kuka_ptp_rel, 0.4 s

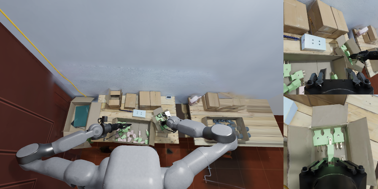R joints 39 33 -114 109 110 -24 23, 410 -260 50, 24 11 -96, 40 -92 0, 13. L joints 5 -15 59 -129 -122 15 -13, 346 51 199, 32 -71 -63, -21 -70 69, 47. Camera 79 -49 1316, 44 0 -90, 3 -100 1

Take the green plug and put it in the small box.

R: PTP_REL {A1 0.00, A2 0.18, A3 -0.11, A4 0.09, A5 0.16, A6 0.17, A7 0.32}
R: GRIP(28.3)
L: GRIP(47.4)
